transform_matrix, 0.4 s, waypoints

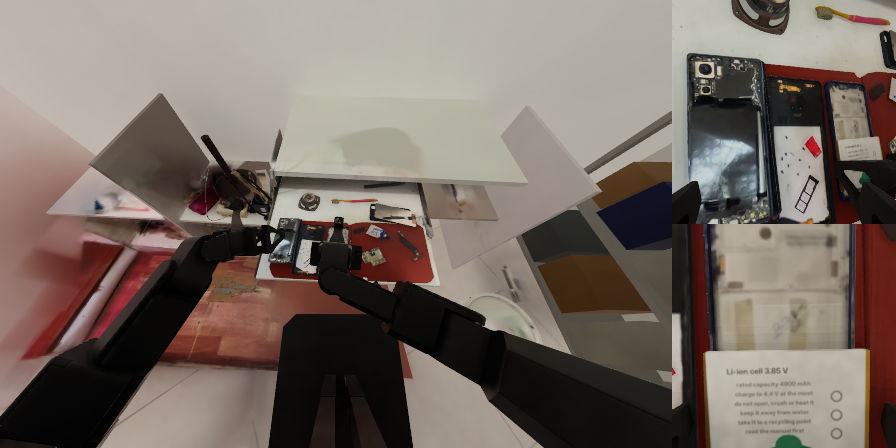R 425 20 27, 34 -3 -94, -9 -100 0, 98. L 446 204 125, 52 -48 -70, -17 -87 47, 83. Base. Camera 217 23 593, 50 0 -87, 0 -100 0
right matrix: 0.938 -0.094 0.335 0.425 -0.090 -0.996 -0.028 0.020 0.336 -0.003 -0.942 0.027; gripper: 0.098
left matrix: 0.835 -0.173 0.523 0.446 0.122 -0.867 -0.483 0.204 0.537 0.467 -0.703 0.125; gripper: 0.083
base: 0.000 0.000 0.000

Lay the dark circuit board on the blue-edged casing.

right matrix: 0.944 -0.109 0.312 0.420 -0.101 -0.994 -0.042 0.018 0.314 0.008 -0.949 0.028; gripper: 0.099
left matrix: 0.835 -0.173 0.522 0.446 0.122 -0.867 -0.483 0.204 0.537 0.467 -0.703 0.125; gripper: 0.084
